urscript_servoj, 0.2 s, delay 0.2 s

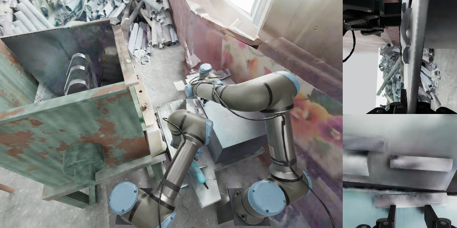R joints -67 -132 -83 -55 84 -89, 713 -145 13, 5 -6 -100, 93 37 2, 40. L joints -119 -169 -94 86 125 90, 607 -34 -12, 100 8 4, 4 -3 -100, 7. Camera -127 66 920, 62 3 -79, 1 -100 -3
servoj([-1.1647, -2.2963, -1.4455, -0.9634, 1.4684, -1.5476]) # right
rq_move(139) # right
servoj([-2.0694, -2.9442, -1.6348, 1.4965, 2.1787, 1.5626]) # left
rq_move(235) # left

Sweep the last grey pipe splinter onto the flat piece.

servoj([-1.1275, -2.2900, -1.4664, -0.9570, 1.4693, -1.4321]) # right
rq_move(255) # left
